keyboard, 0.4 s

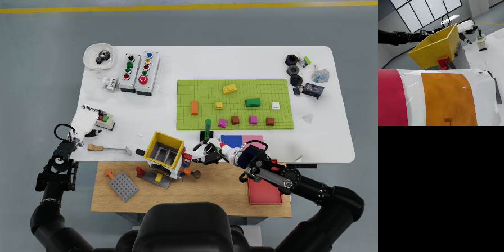R 3 1003 341, -100 8 1, 4 45 89, 42, tips -72 106 182, -80 175 201, -69 120 145, -87 120 134, -108 124 127. L -384 1131 524, 38 88 27, 12 -34 93, 56, tips -1 130 174, 2 206 183, 17 144 132, 32 153 122, 53 161 116. Camera 1207, -1 91 41, 100 2 0

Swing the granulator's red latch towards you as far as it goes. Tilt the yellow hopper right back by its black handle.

R> x2 L> d3 r18 s3 x2
